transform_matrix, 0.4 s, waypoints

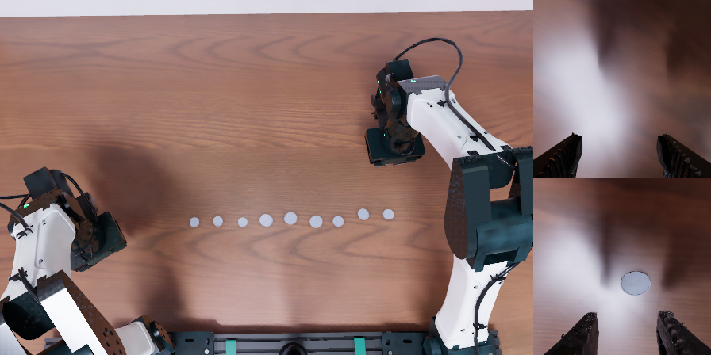R 373 -188 32, -5 1 -100, 11 -99 -2, 37. L 185 363 56, -1 -1 -100, 52 -85 0, 38. Camera 30 25 906, 33 4 -94, 0 -100 -4
right matrix: 0.993 0.108 -0.055 0.373 0.108 -0.994 0.011 -0.188 -0.053 -0.017 -0.998 0.032; gripper: 0.037
left matrix: 0.854 0.520 -0.013 0.185 0.520 -0.854 -0.006 0.363 -0.014 -0.001 -1.000 0.056; gripper: 0.038

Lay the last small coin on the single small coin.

right matrix: 0.988 0.152 -0.021 0.384 0.152 -0.988 -0.006 -0.197 -0.022 0.003 -1.000 0.012
left matrix: 0.854 0.519 -0.013 0.185 0.519 -0.855 -0.007 0.363 -0.015 -0.001 -1.000 0.056; gripper: 0.039
